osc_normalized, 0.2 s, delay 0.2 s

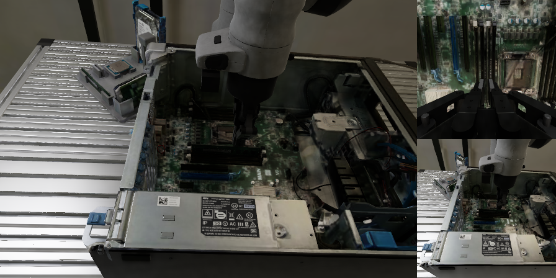R 352 161 86, 0 1 -100, -89 -46 -1, 7. Camera 722 256 465, -64 -27 -72, -46 88 8

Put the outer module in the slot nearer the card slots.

[-0.008, -0.070, 0.279, -0.007, 0.006, -0.003, 0.54]
